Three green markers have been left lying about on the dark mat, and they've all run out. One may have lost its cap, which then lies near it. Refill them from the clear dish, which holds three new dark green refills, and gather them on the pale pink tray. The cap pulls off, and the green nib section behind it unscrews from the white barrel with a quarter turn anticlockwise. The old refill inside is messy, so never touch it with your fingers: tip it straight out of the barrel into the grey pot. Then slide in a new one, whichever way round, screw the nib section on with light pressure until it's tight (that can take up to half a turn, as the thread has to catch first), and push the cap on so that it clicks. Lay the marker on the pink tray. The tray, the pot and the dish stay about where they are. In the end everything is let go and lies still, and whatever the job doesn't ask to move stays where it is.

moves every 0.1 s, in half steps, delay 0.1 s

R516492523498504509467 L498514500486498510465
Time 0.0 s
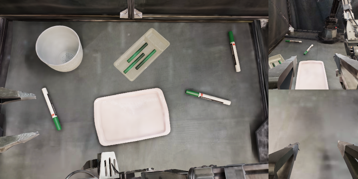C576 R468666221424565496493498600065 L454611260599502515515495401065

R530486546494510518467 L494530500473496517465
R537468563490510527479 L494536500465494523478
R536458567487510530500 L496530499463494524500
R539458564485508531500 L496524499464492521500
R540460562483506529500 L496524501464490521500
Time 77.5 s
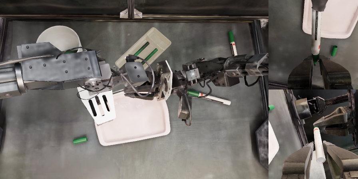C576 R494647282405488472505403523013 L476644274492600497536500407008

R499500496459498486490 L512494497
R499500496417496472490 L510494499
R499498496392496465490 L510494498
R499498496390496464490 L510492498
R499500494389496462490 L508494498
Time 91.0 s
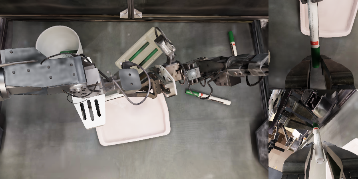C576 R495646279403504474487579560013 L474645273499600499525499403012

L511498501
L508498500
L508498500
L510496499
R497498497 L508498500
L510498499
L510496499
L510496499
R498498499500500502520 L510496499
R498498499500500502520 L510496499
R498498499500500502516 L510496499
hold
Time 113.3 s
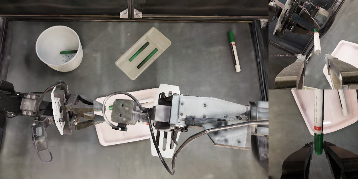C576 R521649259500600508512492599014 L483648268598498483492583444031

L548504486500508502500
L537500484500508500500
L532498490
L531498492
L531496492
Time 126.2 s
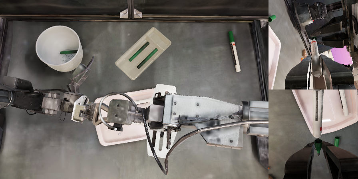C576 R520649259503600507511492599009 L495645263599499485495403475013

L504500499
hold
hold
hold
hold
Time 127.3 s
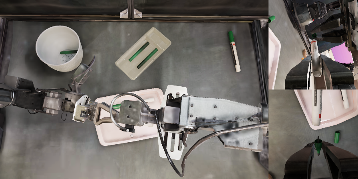C576 R527649258502600508512492599009 L495645263599499484495404474013

R537554449 L471498507504500499490
R531560445 L442496517508500498490
R519544462 L446494516506498499490
R519544460 L439490520508498498490
R522552457500500498491 L429490514510500498490
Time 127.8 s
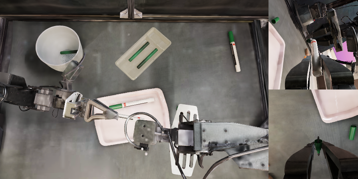C576 R533659248501600508512492599009 L486646265599499484494405468013

R518542465 L443490510508500498490
R520548464 L438490516507498496490
R523558461501500496491 L429492512510500498490
R520550466 L441492513506498499490
R518556473 L437494514506498499490
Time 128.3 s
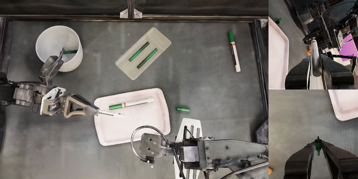C576 R535666241499600508512492599009 L475645270599499486494408462013

R517564477 L428494510508500498490
R516554483 L442494508
R514548488 L439494511506500499490
R513546495 L430494507508502498490
R511538495 L442496508
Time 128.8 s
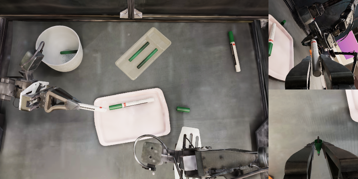C576 R536674239499600508512492599009 L462644272599499484492411456013

R511534495 L439494513506498499490
R511530495 L432494507508502498490
R514526497 L445496510
R512522497 L446496522504498499490
R512518497 L442496525506502499490
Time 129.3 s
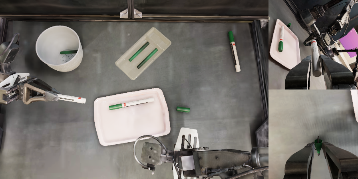C576 R536677238499600508512492599009 L449644277599499485491414450013

R512516497 L454494524
R512516497501500496517 L460494539507498496490
R512516497501500496517 L462492547510502498490
R510512498501500496514 L470494543506500499490
R501480506 L468496551506498499490
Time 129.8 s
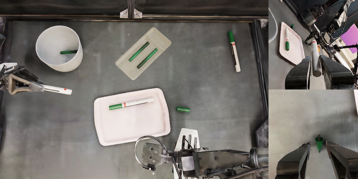C576 R537679238501600508512491599025 L441643286599499485491418443013

R498448515500498498500 L466496554508502498490
R495450514 L472498546
R481456538499492502492 L470498551503498497490
R472464561499488502492 L467496558505500497490
R474472554499492502495 L472498546
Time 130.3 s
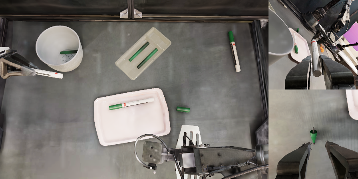C576 R537672245504600508505491599018 L435643297599499484489422438013

R473476558499492502500 L470496553505498497490
R471480565499486502500 L467496558505498497490
R476488553498492500500 L473496548
R476490562498492500500 L470496551504498499490
R473490567498486500500 L468496560506500499490
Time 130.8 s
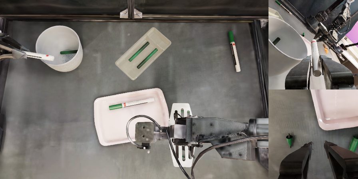C576 R533669256503600508495492600018 L429642308599498484488426434013

R476490553498490500500 L473496550
R478490561498490500500 L470496553505498497490
R474488568498484500500 L466496560507498496490
R477488555498488500500 L473496548506498499490
R479488563498488500500 L484498527
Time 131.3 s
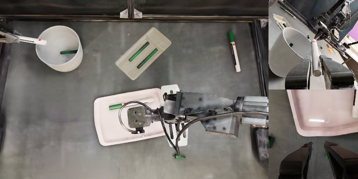C576 R530669268504600507485494599018 L423642318599498484487430429013

R474488568498482500500 L494498510
R479490555498488500500 L497498503
R478488561498488500500 L499498502
R474486570496482501500 L499496502
R477488557497486503500 L497496505
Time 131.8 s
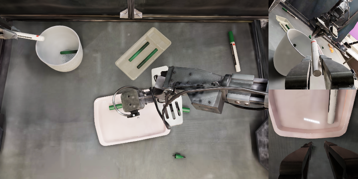C576 R526668281505600505470496595018 L423642319599498484487430430013

R479488565497486503500 L499498502
R474486570497480503500
R479486555497486503500
R481486563497484503500
R474484570497478503500
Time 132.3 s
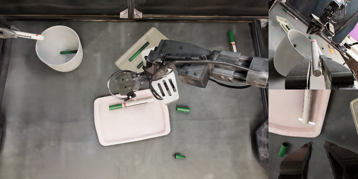C576 R522667293504600503456499590018 L422642319599498484487430430013

R479484555497484503500
R481484563497484503500
R474482570495478503500
R479484557497482503500
R484484558497486505500
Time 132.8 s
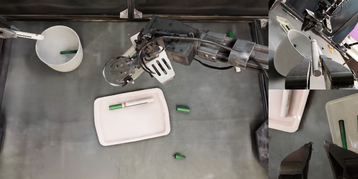C576 R519666305504600501444502583018 L422642319599498485487430430013

R483484554497484505500
R480486552497482505500
R486484543499488504500
R490492533499490504500
R490498527499490504500
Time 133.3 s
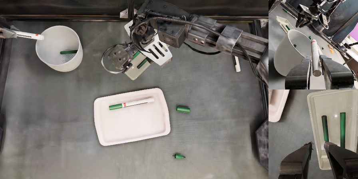C576 R516667314504600499433503574018 L422642319599498485487430430013

R490500525499490504500
R494498524499492504500
R496496524499492504500
R493496520499492504500
R493496520499492504500
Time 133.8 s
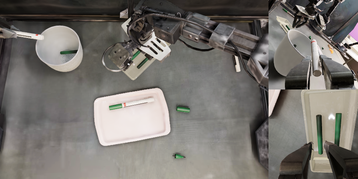C576 R515670317504600498428504569018 L422642319599498485487430430013

R492494518499494504500
R496488516
R497484513
R499484511
R496484509
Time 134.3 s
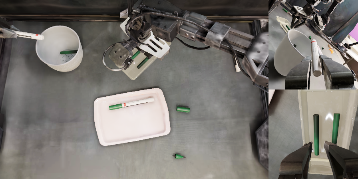C576 R515671318504600498426505567018 L422642319599498485487430430013

R496484509
R496484509
R498486509
R497486505
R498490500
R499490502
